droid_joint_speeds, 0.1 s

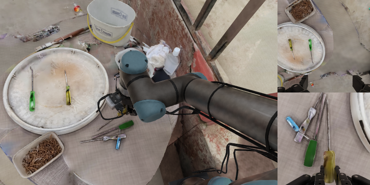R joints 97 -87 131 -133 -90 73, 382 -122 50, -1 0 -100, 92 40 -1, 22. L joints 72 -126 112 -103 -82 -16, 375 357 411, 47 0 -88, 0 100 0, 87. Camera 78 -2 759, 45 -23 -86, -25 -96 13

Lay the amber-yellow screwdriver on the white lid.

[0.00, 0.00, -0.01, 0.02, 0.00, 0.01, 1.00, 0.00, 0.00, 0.00, 0.00, 0.00, 0.00, 0.00]
